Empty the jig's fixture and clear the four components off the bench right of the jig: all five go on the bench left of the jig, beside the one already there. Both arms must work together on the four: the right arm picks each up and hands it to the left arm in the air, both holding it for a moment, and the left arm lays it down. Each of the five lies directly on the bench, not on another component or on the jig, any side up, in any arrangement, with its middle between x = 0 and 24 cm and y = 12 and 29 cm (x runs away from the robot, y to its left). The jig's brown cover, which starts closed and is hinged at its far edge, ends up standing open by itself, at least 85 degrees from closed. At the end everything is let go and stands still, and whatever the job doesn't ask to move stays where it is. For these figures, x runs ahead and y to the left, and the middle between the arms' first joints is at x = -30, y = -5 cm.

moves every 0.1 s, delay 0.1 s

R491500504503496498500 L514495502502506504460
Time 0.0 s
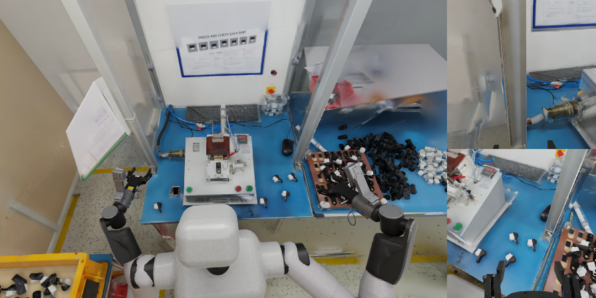C556 R589721358462557573589501546070e600732249 L395755394515530594599501484071e414778269

R483500508506493495500 L527491503503511509460
R470501514510487490500 L544486509506521514470
R462500518513482487500e504493502 L554481514509528517489
R457500520515480485500e507488504 L555480517510530520500
R458504520514479484500 L556479517511531521500
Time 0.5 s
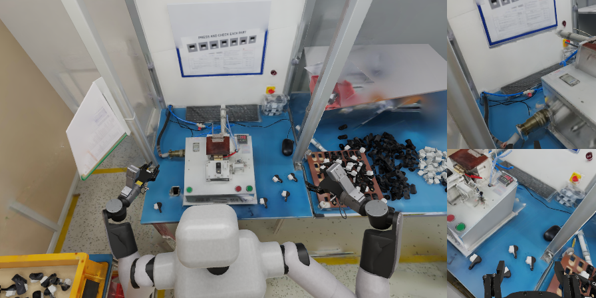C556 R575721366455550574573474563070e602732253 L417747398544524587582529451030e403773274

R457503519514478484500 L554479514510531523500
R457500520515478485500 L551479511509531525500
R457498520516478485500 L549477507509529527500
R457498519517478485500 L547477504509528529500e462451552
R457497519517478486500 L546477499509527530500e468445552
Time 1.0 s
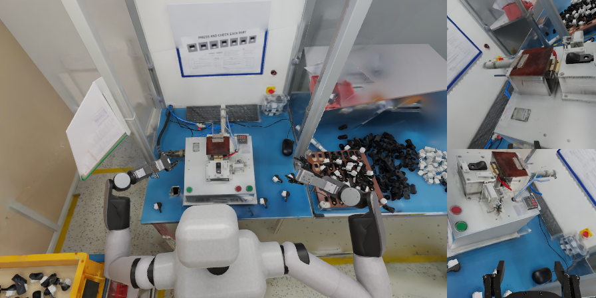C556 R554720377441545567533438571070e608727263 L445736402571538559526564427030e386758296

R458497519517477487500 L542479496509525532500
R459497520517477487500 L539480493509523531500
R459498520517478488500 L539479491508521530500
R459497520517478488500 L536482489508519529500e489420536
R459498519517477489500 L530484487508518530500
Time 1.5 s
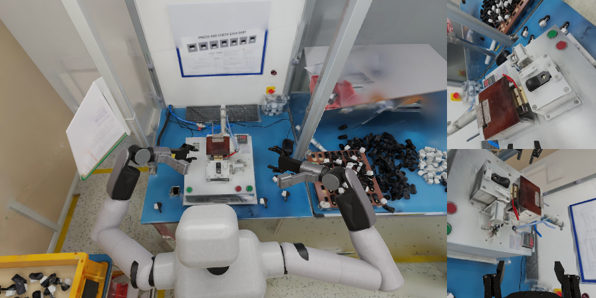C556 R534718387427541554490415551070e614717283 L465729396562568538460569440030e381729319

R458499519518477489500 L526487487508517531500
R459501519518477489500 L527487485508518531500
R458502519517477490500 L526490482509519533500
R458504519517477490500 L525492481510519535500
R459510517516478490500 L524498481510521537500
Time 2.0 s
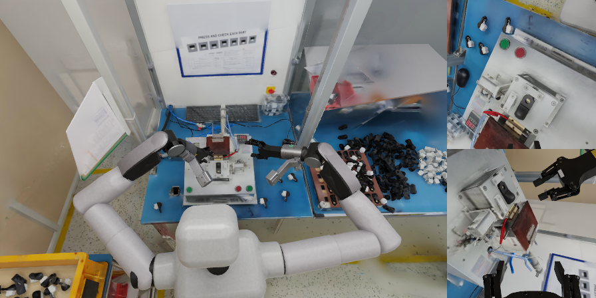C556 R513717397416541535460409509070e612705307 L479725387529589534414540470030e389688328

R462514515515480490500 L521503482510522537500
R471516510510486493500 L512511491507518529500
R479515506506491496500 L506516498504514521500e537470497
R490510503503496498500 L500512502502506511500e519485497
R496503501 L499503502501502504500
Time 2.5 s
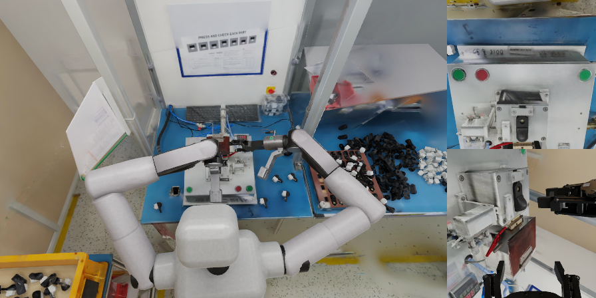C556 R501724402414546524450415484070e606699323 L485730382500592539400500499030e408663328

hold
hold
hold
hold
R493510501 L500504505
R485519501499500501500 L501509510
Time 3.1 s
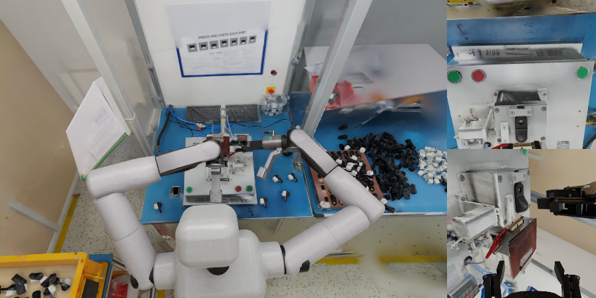C556 R500724403414545525450415483070e605699324 L485730383500592540400500499030e410662328

R483518498 L501514514497499500500e511496502
R484511498 L501517516494499499500e515495502
R484504498 L498516512496499500500
R482502498 L498516507
R487494497496500501500e494491506 L500514502
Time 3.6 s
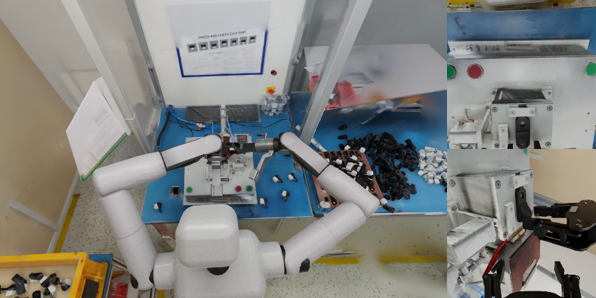C556 R492729403414545524451414484070e603699328 L485738389500594535400500499030e414661329

R493486496493501503500e497490502 L500511501e511488493
R500480502486505508500 L501507500e513483489
R503480506479507512500 L498501500
R505484511475509513500 L498501499
R506485512473510514500 L499502498
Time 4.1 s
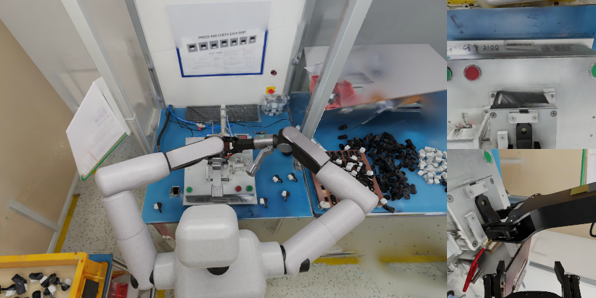C556 R490720403409536519467407516071e601697329 L486740390500594535400500499030e418658327

R507487514472510515500 L500502498e508490492
R507488515472509515500 L500502498e510488491
R507492517472510514500 L499501499
R507493517471510515500 L499501499
R507495517471510515500
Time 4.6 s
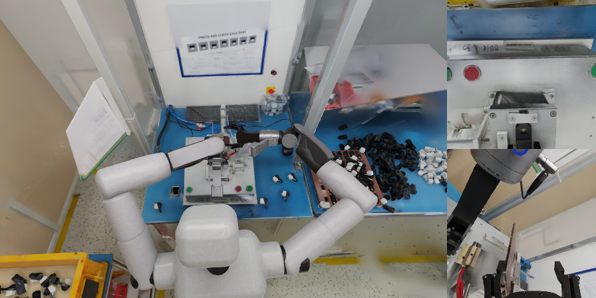C556 R493713411404518521500424565071e601698330 L485740390500594535400500499030e420656325

R507498519470510515500
R507500519470510516500 Le506494495
R506502519470510516500 Le507493494
R506504518470510516500
R505505517471510516500
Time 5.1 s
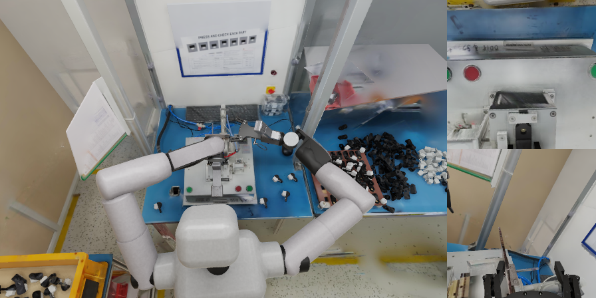C556 R496711420406503533531473591071e601701330 L485740390500594535400500499029e421654324

R503506513477507512500e499497501
R501506509483505509500e498494501
R500504504492503504500
R499502499
hold
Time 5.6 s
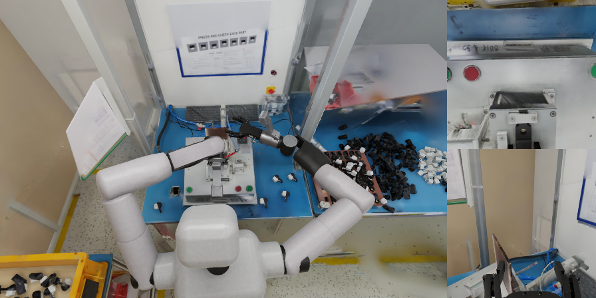C556 R497713425409499541541501591071e601701331 L485740390500594535400500499029e421654324

hold
hold
R507501497500500499487 L500501499500500500471
R515501495500500500487 L500501499500500500471
R526504491499500498491 L500501500500500500480
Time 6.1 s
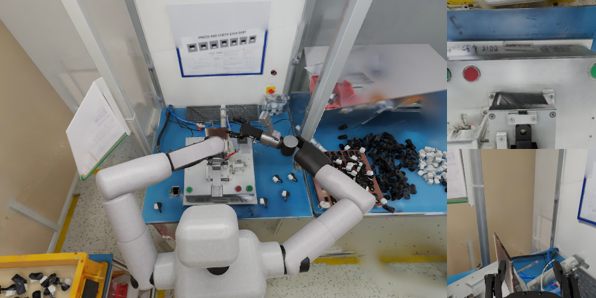C556 R499713424409499541541501591060e602701328 L485740390500594535400500499021e421654324

R532507488498501496500 L500500500500500500480
R536514488495503493500 L500496499500500500480
R535523486493503489500 L501492498
R533528486492503487500 L501478495
R530529487492504487500 L501466493
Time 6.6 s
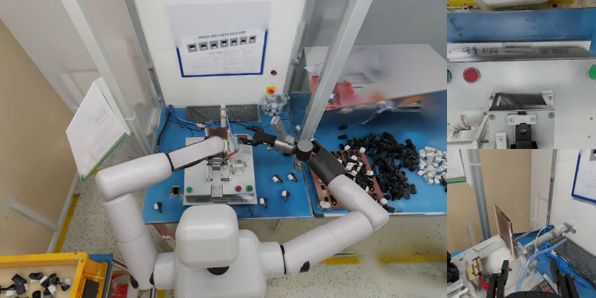C556 R516724417412519543545503589059e609703317 L485738388499594534400499499022e418654322

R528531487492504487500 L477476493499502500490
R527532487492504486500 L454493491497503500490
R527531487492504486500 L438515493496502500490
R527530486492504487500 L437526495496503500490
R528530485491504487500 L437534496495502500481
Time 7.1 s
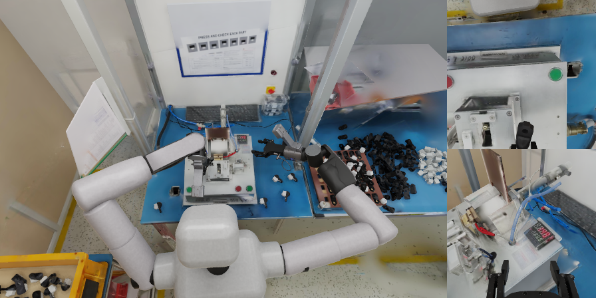C556 R530741410424547545552504585059e612705307 L464738384500596529400498504003e405655316

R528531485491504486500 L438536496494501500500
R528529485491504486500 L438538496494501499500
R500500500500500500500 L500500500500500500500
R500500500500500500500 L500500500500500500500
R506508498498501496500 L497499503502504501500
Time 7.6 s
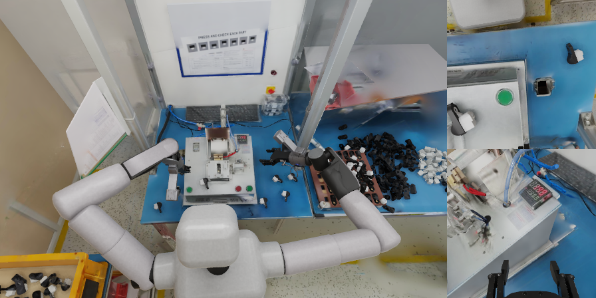C556 R538750406433561543556504583059e614707304 L449747384500597525400498508000e391663314

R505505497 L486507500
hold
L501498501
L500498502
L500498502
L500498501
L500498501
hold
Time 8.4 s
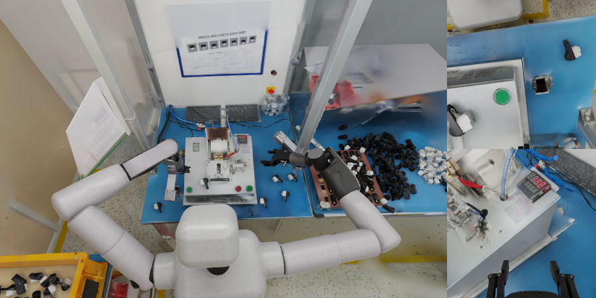C556 R539751406435563542557504582059e614707303 L445749384499597524400497507000e391663314

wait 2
L508499496499491496540
L515499492497483492540
L520500487495473488540
L522500485493465484540e491507498
L519499485493462483527e485512496
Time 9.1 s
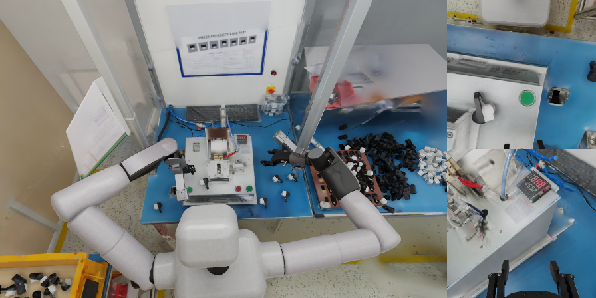C556 R539751406434563542557504582059e614707303 L452747381508598520406514469053e390662312

L519499485493462482514
L517498486494462483500
L517495487495462484500
L515494487495462484500e482515491
L514494487496462485500e481519493
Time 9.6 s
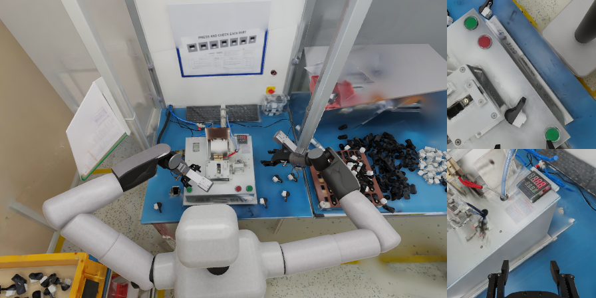C556 R539751406434563542557504582059e614707303 L461745376523594523457531415067e384667309

L515497486496462485500
L514498486496463486500
L511502489496468488500
L510505492496471489500
L508509495497479492500
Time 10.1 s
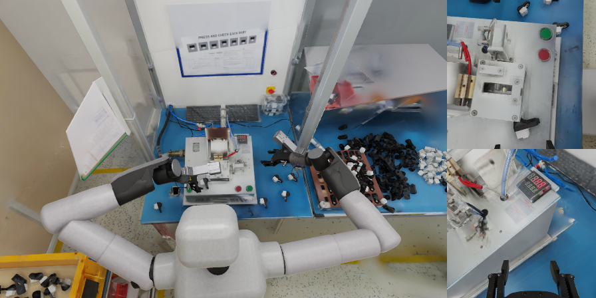C556 R539751406434563542557504582059e614707303 L466743372528589535526529408067e378674308

L506512497497486494500
L504510497498494497500e504494501
L502505497e504491499
L500502497
L500502497
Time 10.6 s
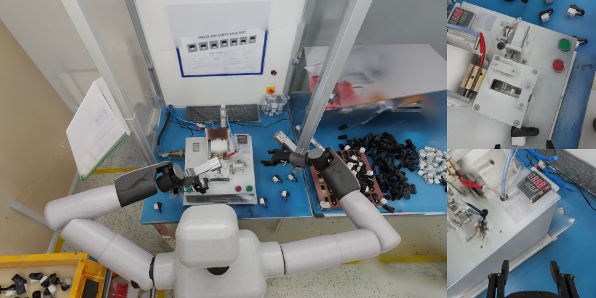C556 R539751406434563542557504582059e614707303 L468746372528588538538526411067e378676310

L500503497
L500503497
L501502497
L501501498
hold
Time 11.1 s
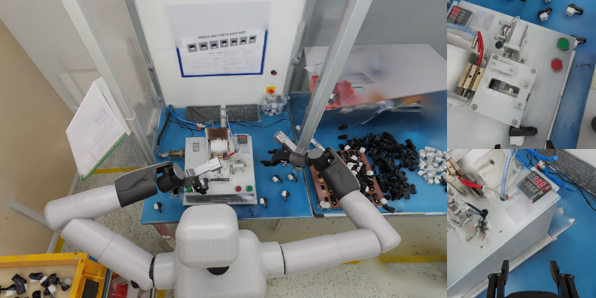C556 R539751406434563542557504582059e614707303 L468746372528589537538525411067e379676311

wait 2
L502511503499500501500
L504522507
L504526508
L504523508
L503517507e509495508
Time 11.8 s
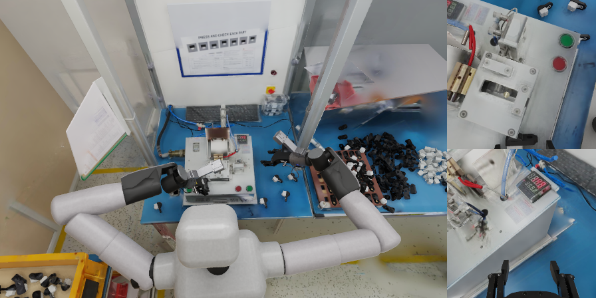C556 R539751406434563542557504582059e614707303 L470755374528589536538524411067e381677315

L502512506e508493505
L499505505
L499501503
L499499502
L500499502
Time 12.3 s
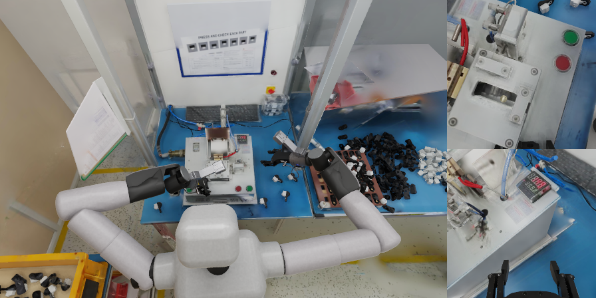C556 R539751406434563542557504582059e614707303 L470758375527589536538524411067e383676317

L500499502
L500500502
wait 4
R503505498499500499500 L500500500500500500460
R507510496498501498500 L500500500500500500460
R513519494496502494500 L500500500500500500460
R516525492495502492500 L500500500500500500460
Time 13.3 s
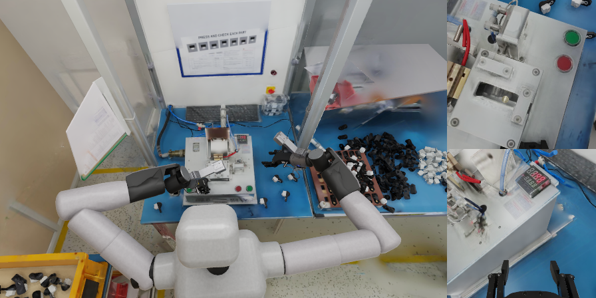C556 R542755404438567541558504581059e614707303 L470758375527589536538524411050e383675317

R520527489492503489500 L500500500500500500460
R524528486490504486500 L500500500500500500460e503492497
R525525485491504485500 L494489496e498490487
R525523485491503486500 L488477491
R521523487492503488500 L472474490498497494490
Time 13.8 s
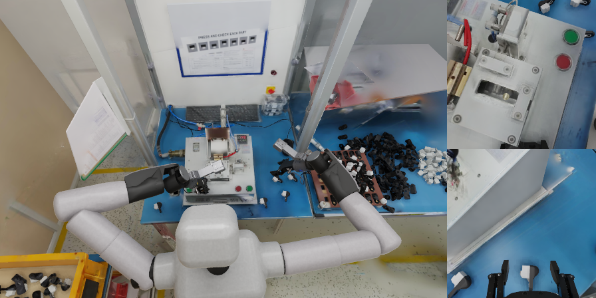C556 R555768397459585533564502577059e614707303 L468754374527590535538524411050e380676311

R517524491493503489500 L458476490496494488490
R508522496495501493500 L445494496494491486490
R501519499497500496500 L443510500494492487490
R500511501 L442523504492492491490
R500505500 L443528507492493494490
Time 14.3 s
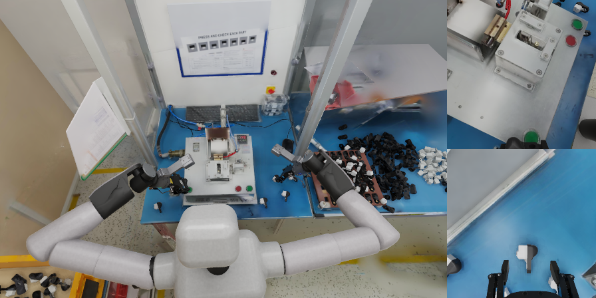C556 R559777395469591527566500575059e613706305 L442754372539587530549507413050e366689292

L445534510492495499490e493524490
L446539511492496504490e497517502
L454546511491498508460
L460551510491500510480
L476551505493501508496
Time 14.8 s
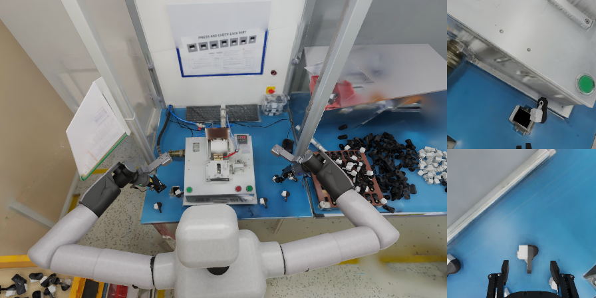C556 R559777395469591527566500575059e613706306 L417774379530593520553501415000e364696290

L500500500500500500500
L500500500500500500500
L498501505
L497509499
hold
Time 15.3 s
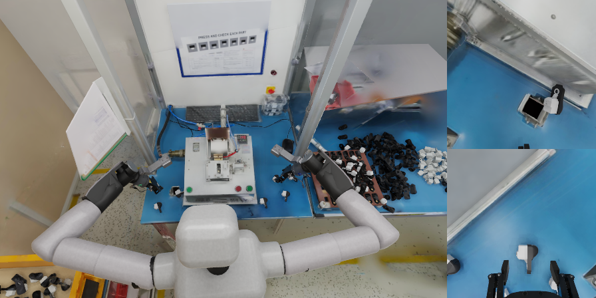C556 R559777395469591527566500575059e613706306 L415779380527595519554501416000e365696293

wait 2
L512500496505502501540
L523501493510505502540
L535495481518510505539
L539489474525513508520e492530459
L537495477520511506507e495526470
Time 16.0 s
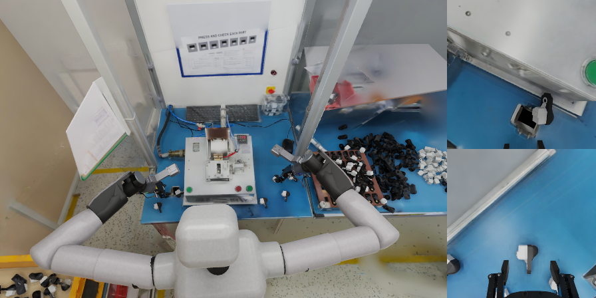C556 R559777395469591527566500575059e613706306 L425777375522589540542528414046e363700288

L528505485514508504500
L513507493506504502500
L507504494
hold
hold
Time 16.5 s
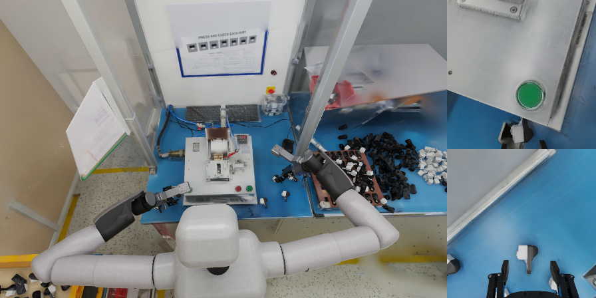C556 R559777395469591527566500575059e613706306 L432778371522585548535539415047e362705283

hold
L501501500
L501502501501499500500
L503511507
L506520510
L504520507
L503515504
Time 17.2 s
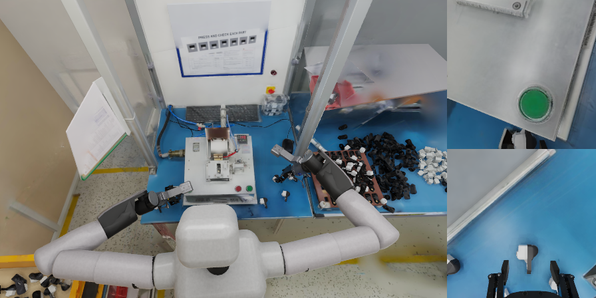C556 R559777395469591527566500575059e613706306 L434783375522584550536541416047e363704287

L502511504
L502510504
L501507502
L500504500e500504500
Le499505498
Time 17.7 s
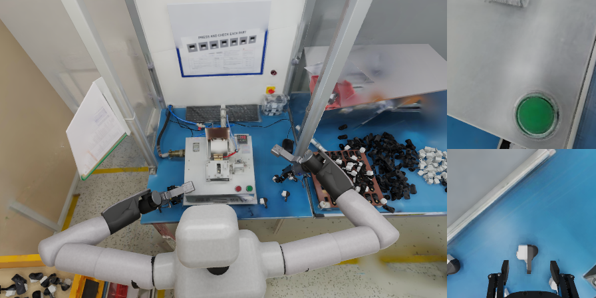C556 R559777395469591527566500575059e613706306 L435787376522584549536540416047e363704292

hold
hold
hold
hold
hold
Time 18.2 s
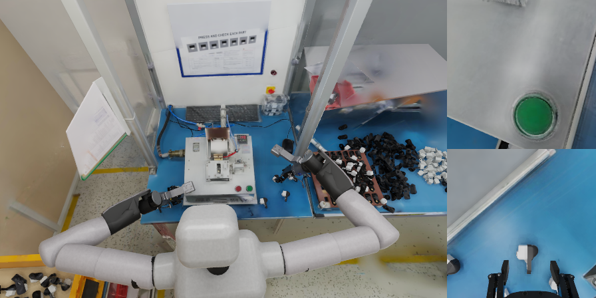C556 R559777395469591527566500575059e613706306 L434787376522584549536540416047e363705292

hold
hold
hold
L500499501
L499499501
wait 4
L500499501500500500460
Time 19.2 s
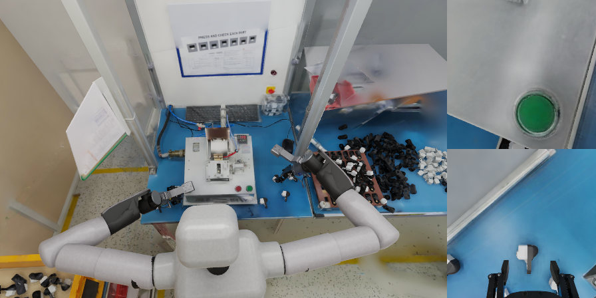C556 R559777395469591527566500575059e613706306 L434787377522584549536540416047e363705291

L500500501500500500460
L500500500500500499465
L501500500500500499465
L500500500500500500465
hold
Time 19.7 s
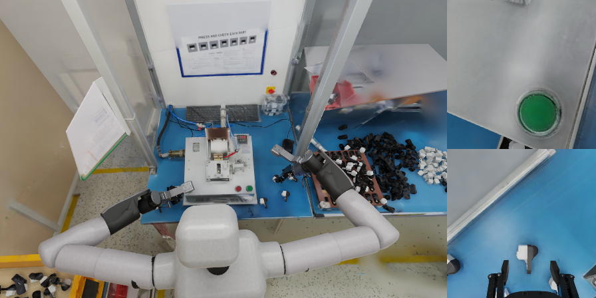C556 R559777395469591527566500575059e613706306 L434786377522584549536540416036e363705291

hold
L499498499
L498496498
L497491496
L496487495
L498490497
L500495500
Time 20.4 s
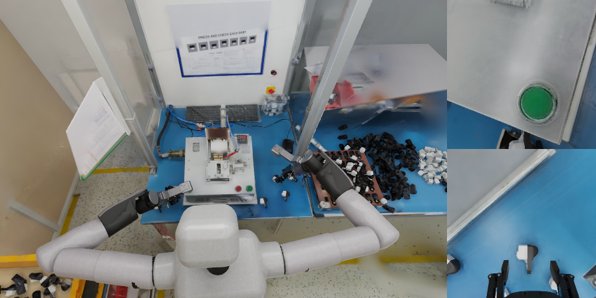C556 R559777395469591527566500575059e613706306 L432783375522584549536540416036e362705288

hold
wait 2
L497501492496499500490
L493504485493499500490
L492504481485497499490
L491503480477496500490
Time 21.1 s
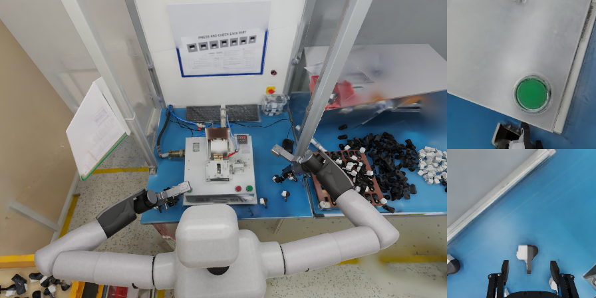C556 R559777395469591527566500575059e613706306 L430785369521590538538528412036e363704287

L490498483476496501490
L489496484478496501490
L492505490486497501490
L496514497493499501490
L499517496496500500490
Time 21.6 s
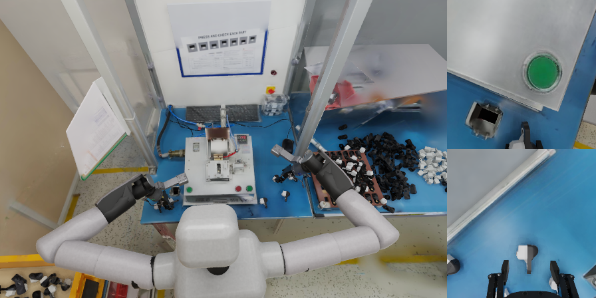C556 R559777395469591527566500575059e613706306 L426787363518598510542502409036e364700294

L500513497
L500507498
L501503498
L501501499
L501501498
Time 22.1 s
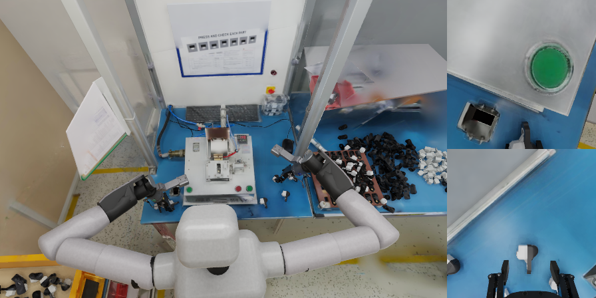C556 R559777395469591527566500575059e613706306 L426790362518598509542500409036e365701296

L501501499
L501501499
L500501499
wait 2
R497511502 L500500500500500500514
R494522504500499500500 L500500500500500500511
R494527502 L499487499500500500510
R495524502 L498473498
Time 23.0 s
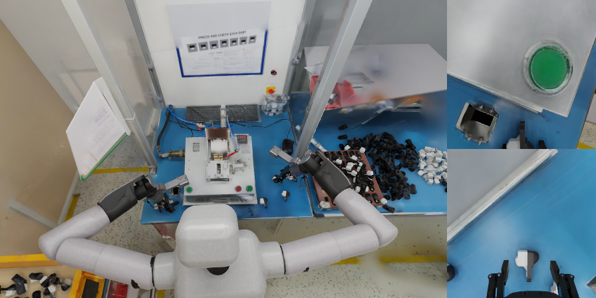C556 R557784397469591527566500575059e612705308 L426789361519598507542499409046e364700295

R496518502 L496464501
R497514501 L496462503
R499508500 L498476504
R500503500 L499491504
hold
